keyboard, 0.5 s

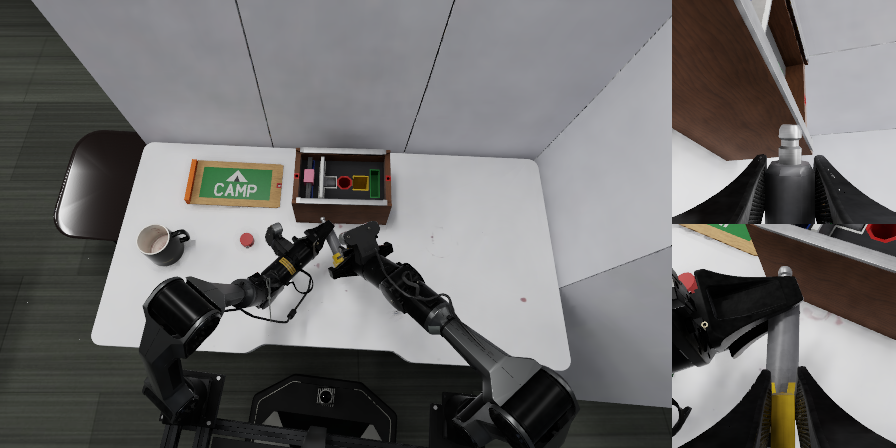R 23 811 267, -43 72 55, 87 17 46, 12. L -23 857 335, 65 18 74, 26 -97 0, 25. Camera 996, 0 93 38, 100 0 0

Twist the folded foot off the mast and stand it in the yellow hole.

R> d4 f1 s7 i1 j1 x12 L> f1 x24
